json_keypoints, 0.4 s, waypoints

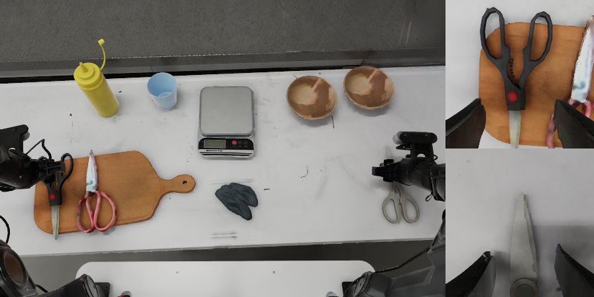R 299 -420 16, 43 0 -90, -1 -100 0, 51. L 245 408 107, 13 2 -99, 19 -98 0, 59. Camera -3 -4 863, 39 1 -92, -1 -100 -1
{"right": {"points": [247.2, -419.7, 124.2, 299.4, -384.4, 16.2, 299.0, -455.0, 16.0]}, "left": {"points": [229.8, 405.1, 225.8, 252.8, 369.1, 107.0, 238.1, 446.2, 106.7]}}

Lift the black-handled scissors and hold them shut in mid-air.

{"right": {"points": [247.0, -419.0, 144.3, 299.7, -360.0, 36.2, 298.5, -478.8, 36.1]}, "left": {"points": [260.1, 413.2, 167.8, 245.3, 370.1, 49.8, 229.9, 448.3, 50.2]}}
